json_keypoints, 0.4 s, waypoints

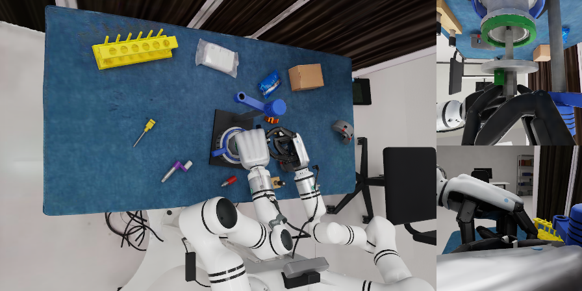R 410 16 227, 23 97 -2, 97 -23 0, 18, tips -9 99 114, -28 115 144, -26 72 85, -38 80 64, -56 81 57. L 410 15 194, 20 -85 -49, 97 22 2, 19, tips 22 98 108, 48 121 136, 41 79 83, 54 82 67, 68 86 54. Camera 345 507 967, 6 -42 -91, -1 -91 42
{"right": {"points": [383.1, -100.7, 228.6, 391.6, 20.5, 226.7, 428.8, 11.9, 226.6], "thumb": [-9.3, 99.3, 114.4], "index": [-28.3, 115.2, 144.0], "middle": [-25.8, 71.6, 85.4], "ring": [-37.6, 79.9, 64.4], "little": [-55.7, 81.0, 57.0]}, "left": {"points": [385.3, 116.0, 253.3, 428.8, 19.0, 194.3, 390.4, 10.1, 193.7], "thumb": [21.5, 97.5, 108.0], "index": [47.6, 120.9, 135.5], "middle": [40.6, 79.3, 83.0], "ring": [53.7, 82.0, 66.9], "little": [68.0, 85.6, 54.2]}}

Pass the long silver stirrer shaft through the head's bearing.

{"right": {"points": [382.3, -100.3, 229.3, 385.0, 22.3, 227.5, 434.2, 10.9, 227.5], "thumb": [-9.4, 99.2, 114.6], "index": [-28.3, 114.6, 143.7]}, "left": {"points": [384.8, 116.2, 253.2, 419.2, 17.3, 193.7, 399.7, 12.7, 193.4], "thumb": [21.7, 97.3, 108.5], "index": [47.4, 119.8, 135.2]}}
